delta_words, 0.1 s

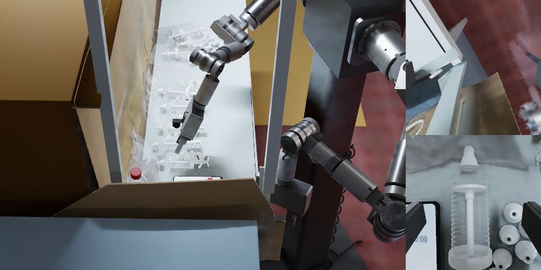R -79 1466 1477, -42 87 -25, 4 29 96, 62. L 221 1437 1148, -2 100 -2, 87 1 -49, 80. Camera 1548, 0 69 72, 100 0 0

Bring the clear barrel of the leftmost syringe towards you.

R left 3 down 10 near 4 tipaway 0 close 10 L tipaway 0
